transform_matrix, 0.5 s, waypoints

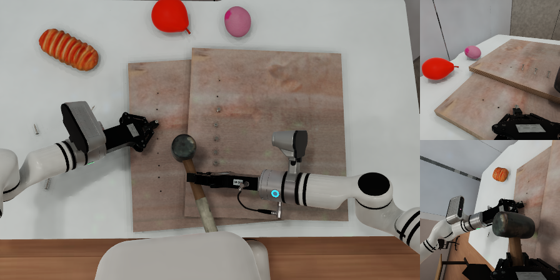R 243 -9 104, 15 88 -44, 19 -46 -87, 24. L 372 84 29, 42 -74 -52, -87 -50 0, 1. Camera 144 -11 881, 22 -3 -98, -2 -100 3
right matrix: 0.970 0.190 0.152 0.243 -0.047 -0.464 0.885 -0.009 0.238 -0.865 -0.441 0.104; gripper: 0.024
left matrix: 0.261 -0.867 0.424 0.372 -0.449 -0.498 -0.742 0.084 0.854 0.003 -0.520 0.029; gripper: 0.001

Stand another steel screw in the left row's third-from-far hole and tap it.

right matrix: 0.970 0.190 0.152 0.243 -0.048 -0.464 0.885 -0.009 0.238 -0.865 -0.441 0.104; gripper: 0.000
left matrix: 0.256 -0.872 0.417 0.371 -0.451 -0.489 -0.747 0.084 0.855 0.004 -0.519 0.029; gripper: 0.017
